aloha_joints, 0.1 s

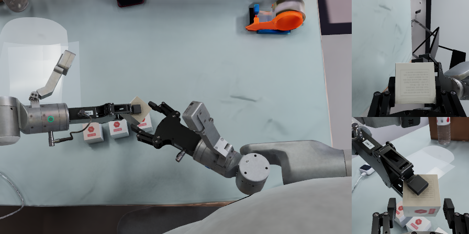R joints 33 38 -93 -103 50 -19 -27, 363 66 202, 67 72 -17, 69 -70 -20, 60. L joints -61 53 98 -77 -115 44 -38, 384 98 202, -1 -93 -38, -11 -37 92, 43. Camera 137 48 985, 27 -6 -96, -21 -98 0
[-1.066, 0.919, 1.715, -1.351, -2.008, 0.768, -0.655, 0.63, 0.568, 0.668, -1.627, -1.797, 0.867, -0.335, -0.468, 0.86]

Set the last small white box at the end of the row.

[-1.066, 0.919, 1.715, -1.351, -2.008, 0.768, -0.655, 0.00, 0.575, 0.644, -1.621, -1.774, 0.875, -0.328, -0.464, 0.87]
